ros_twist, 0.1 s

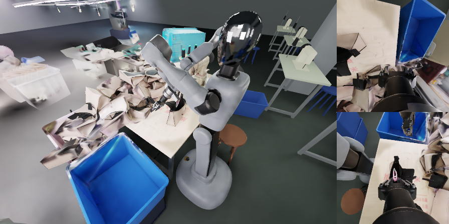R 342 -78 229, -4 30 -95, 99 15 0, 19. L 398 202 235, 44 37 -82, -4 92 40, 59. Camera -168 753 928, 45 -59 -67, -79 -61 1

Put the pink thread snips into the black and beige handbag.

right_twist: {linear: {x: -0.005, y: -0.011, z: -0.102}, angular: {x: -0.03, y: 0.01, z: -0.01}}
right_gripper: {position: 0.000}
left_twist: {linear: {x: 0.016, y: 0.014, z: 0.006}, angular: {x: -0.46, y: -0.08, z: 0.03}}
left_gripper: {position: 0.060}
